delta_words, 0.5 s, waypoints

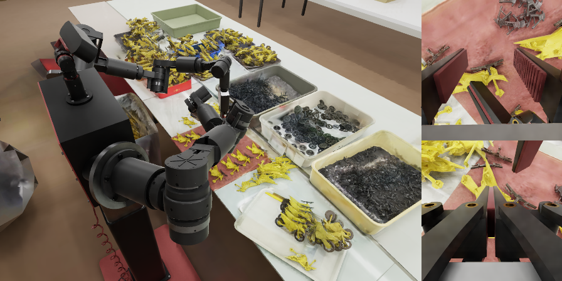R 15 926 1095, 27 78 56, 90 0 -43, 0. L 69 915 1082, 1 100 0, 9 0 -100, 58. Camera 956, 0 69 73, 100 -1 0

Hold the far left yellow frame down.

R right 5 down 3 near 3 tipnear 1 L left 16 down 20 away 4 tipaway 0 open 2
